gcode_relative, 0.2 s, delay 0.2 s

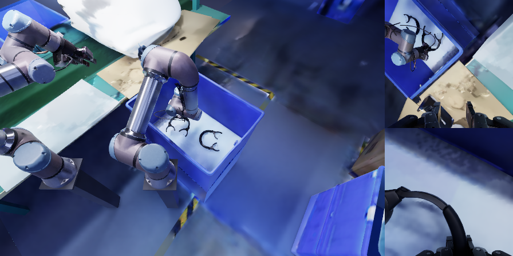R 548 -323 -261, 6 0 -100, 96 -26 5, 21. L 447 92 331, 40 -33 -86, -2 93 -36, 39. Camera -303 -409 941, 53 0 -85, 1 -100 0

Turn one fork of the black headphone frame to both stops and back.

T1 G91 G1 X-11.3 Y4.0 Z55.9 A5.0 B2.9 C-10.6 S0.0
T2 G91 G1 X12.5 Y-38.5 Z-18.5 A-3.9 B1.0 C0.4 S40.3
